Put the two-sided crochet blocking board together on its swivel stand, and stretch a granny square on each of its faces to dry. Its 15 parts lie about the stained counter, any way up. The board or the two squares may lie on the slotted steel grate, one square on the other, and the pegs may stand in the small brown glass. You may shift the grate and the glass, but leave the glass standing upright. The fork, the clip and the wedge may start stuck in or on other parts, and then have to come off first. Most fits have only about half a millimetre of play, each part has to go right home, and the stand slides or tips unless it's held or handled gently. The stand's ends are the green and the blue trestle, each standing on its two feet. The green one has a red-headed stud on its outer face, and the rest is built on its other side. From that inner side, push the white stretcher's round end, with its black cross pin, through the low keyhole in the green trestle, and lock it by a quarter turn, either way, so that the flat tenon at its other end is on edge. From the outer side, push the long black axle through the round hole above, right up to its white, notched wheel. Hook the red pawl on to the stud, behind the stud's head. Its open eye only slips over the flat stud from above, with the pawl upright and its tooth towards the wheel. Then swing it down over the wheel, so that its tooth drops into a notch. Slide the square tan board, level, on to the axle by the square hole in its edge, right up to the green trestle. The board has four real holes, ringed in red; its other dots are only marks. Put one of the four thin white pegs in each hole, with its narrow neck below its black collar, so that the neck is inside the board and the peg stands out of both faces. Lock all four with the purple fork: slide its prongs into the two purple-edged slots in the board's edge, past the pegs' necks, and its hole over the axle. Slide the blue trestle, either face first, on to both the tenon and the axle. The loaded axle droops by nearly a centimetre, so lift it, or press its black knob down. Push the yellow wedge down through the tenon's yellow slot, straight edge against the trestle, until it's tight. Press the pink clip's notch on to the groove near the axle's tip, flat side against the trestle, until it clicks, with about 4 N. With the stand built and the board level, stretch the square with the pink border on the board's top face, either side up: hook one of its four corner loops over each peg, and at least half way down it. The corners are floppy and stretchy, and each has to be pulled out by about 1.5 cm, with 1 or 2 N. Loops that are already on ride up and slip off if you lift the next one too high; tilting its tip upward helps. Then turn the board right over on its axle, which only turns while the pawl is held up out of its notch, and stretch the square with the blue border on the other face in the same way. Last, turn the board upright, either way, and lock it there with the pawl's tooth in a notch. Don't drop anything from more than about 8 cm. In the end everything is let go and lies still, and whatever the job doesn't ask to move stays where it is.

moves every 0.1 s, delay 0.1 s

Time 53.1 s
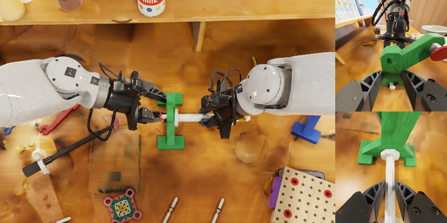C565 R522691332452587509499489599020e592575291 L498675332585552502502500400043e410587281

R498500500491500500490
hold
hold
hold
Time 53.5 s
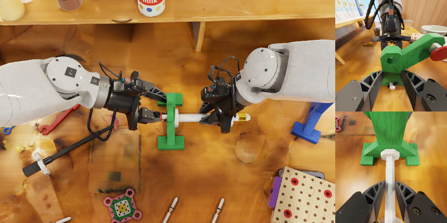C565 R522691332452588499499500600020e589576293 L498675332585552502502500400043e410587281

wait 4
R498500500500500500514
R498500500500500500512
R498500500500499501511
R500500500
hold
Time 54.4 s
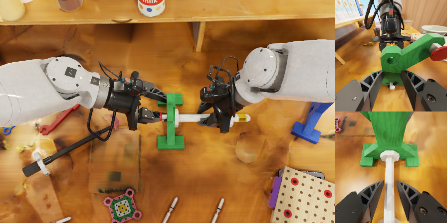C565 R521691332452588499498500600031e589576293 L498675332585552502502500400043e410587281

hold
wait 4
R501500500507500500500
R501500500515500500500
R500500496517500500500
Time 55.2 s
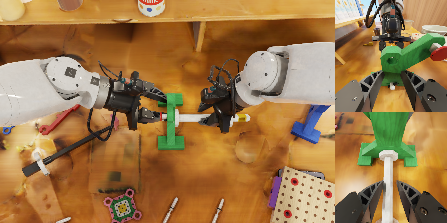C565 R521691334452588503498495600031e589576292 L498675332585552502502500400043e410587281

R500500496516500500500
R500500496516500500500
R501500497516500500500
R501501496517500500500
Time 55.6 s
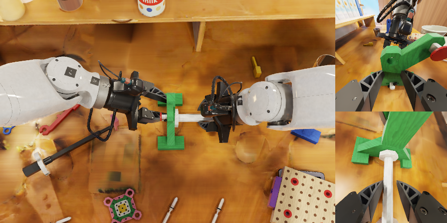C565 R521690334452583528498467594031e594575290 L498675332585552502502500400043e410587281

R501501497517500500500
R501502495516500500500
R500502496516500500500
R500502496516500500500
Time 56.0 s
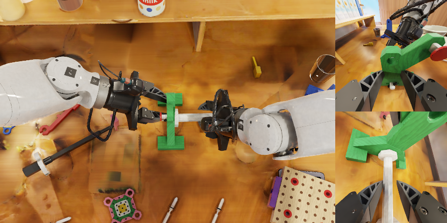C565 R522690335452572549499443582031e595577289 L498675332585552502502500400043e410587281

R500502496516499500500
R500503495509499500500
R500504495
hold
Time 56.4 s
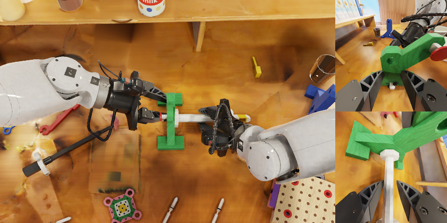C565 R522690334451563561498430571031e595583291 L498675332585552502502500400043e410587281

hold
hold
R500500499500500500468
R500500499500500500468
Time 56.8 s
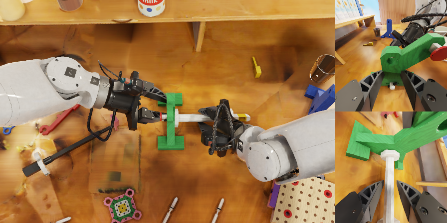C565 R522690334451563561498430571026e595583291 L498675332585552502502500400043e410587281

R501500500500500500480
R501500500500500500481
R500500500500500500481
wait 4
R500500499492500500490
R500501499485500500490
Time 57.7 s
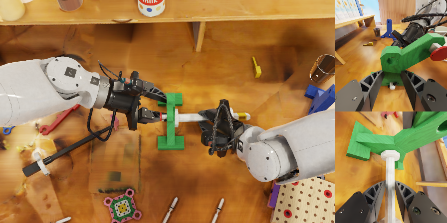C565 R521690333451564560498431572020e595582290 L498675332585552502502500400043e410587281

R499500500482500500490
R499500499482500500490
R499500499482499500490
R498500499482499500490
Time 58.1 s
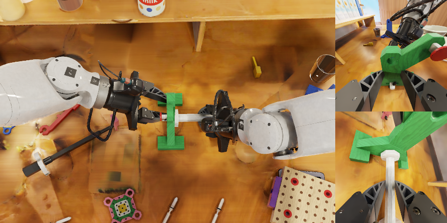C565 R521691333451577542499451587020e595576289 L498675332585552502502500400043e410587281

R498500499482500499490
R498500499483499499490
R498500499483499500490
R498500499482500500490
